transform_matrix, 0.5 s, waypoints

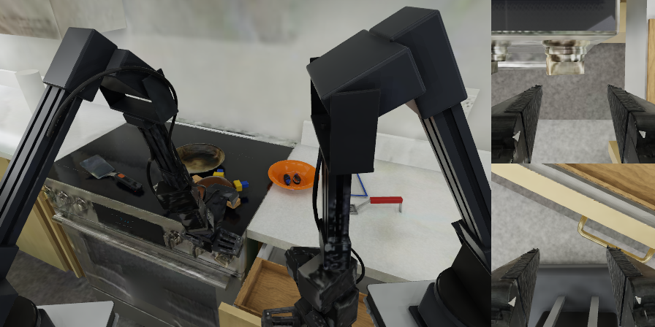R 87 -93 23, 34 10 -94, -3 -99 -12, 54. L 318 42 -3, 38 -19 -91, -45 -89 0, 53. Camera -186 16 596, 84 -6 -54, -8 -100 0
right matrix: 0.940 -0.029 0.339 0.087 -0.067 -0.993 0.100 -0.093 0.334 -0.117 -0.935 0.023; gripper: 0.054
left matrix: 0.807 -0.455 0.377 0.318 -0.412 -0.891 -0.192 0.042 0.423 -0.001 -0.906 -0.003; gripper: 0.053

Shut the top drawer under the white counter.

right matrix: 0.930 -0.135 0.342 0.037 -0.133 -0.991 -0.029 -0.102 0.342 -0.018 -0.939 -0.033
left gripper: 0.054
